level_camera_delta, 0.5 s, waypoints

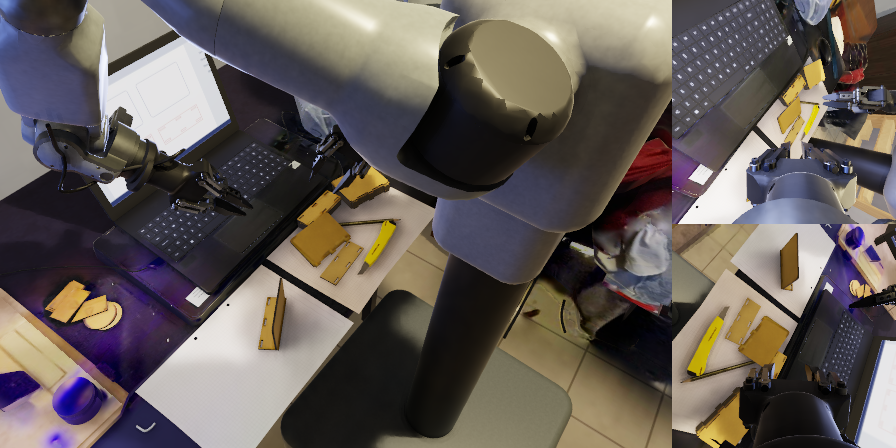R -20 634 653, -52 85 -7, -85 -51 12, 52. L -152 600 555, 69 71 16, 69 -71 13, 20. Camera 763, 0 75 66, 100 0 0

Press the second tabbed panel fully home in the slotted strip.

R565498521500500499488 L520522533502529504501
